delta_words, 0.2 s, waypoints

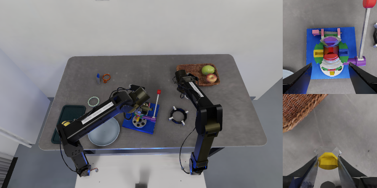R 271 872 554, 37 87 32, 68 -1 -74, 28. L -40 732 393, 13 86 49, 96 1 -27, 53. Camera 986, -2 85 53, 100 3 0

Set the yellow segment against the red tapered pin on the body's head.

R up 3 away 1 tipaway 1 close 28 L right 0 tipaway 0 open 1
